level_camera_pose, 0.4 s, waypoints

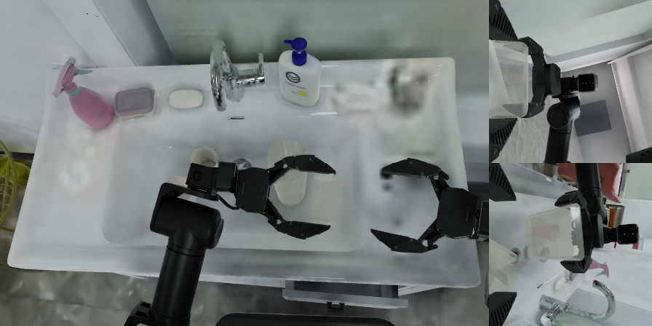R 131 750 202, -91 29 30, 25 -19 95, 108. L 66 708 190, 99 2 -16, -16 24 -96, 90. Camera 866, -13 93 35, 99 14 0
R533687301409529530525481595108 L516677298599502484484524404090

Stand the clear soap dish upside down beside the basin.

R520687299406524522516476596108 L516677298599502484484524404077
